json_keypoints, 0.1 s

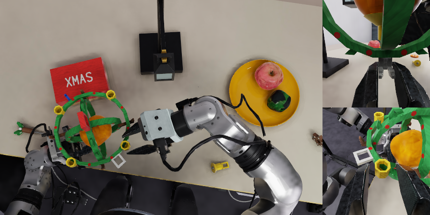R 198 59 219, -45 81 -37, 88 48 -2, 31. L 210 148 101, 47 -84 26, -87 -49 2, 16. Camera 136 -17 828, 23 5 -97, 19 -98 0
{"right": {"points": [252.5, -38.4, 263.0, 176.0, 47.0, 219.4, 220.9, 71.5, 218.5]}, "left": {"points": [153.0, 248.6, 69.7, 194.2, 138.9, 101.3, 225.6, 156.4, 100.5]}}

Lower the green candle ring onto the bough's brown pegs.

{"right": {"points": [261.8, -55.4, 275.8, 184.2, 29.8, 232.9, 231.0, 55.2, 232.0]}, "left": {"points": [153.0, 248.5, 69.8, 201.1, 142.6, 101.2, 218.6, 152.3, 100.8]}}
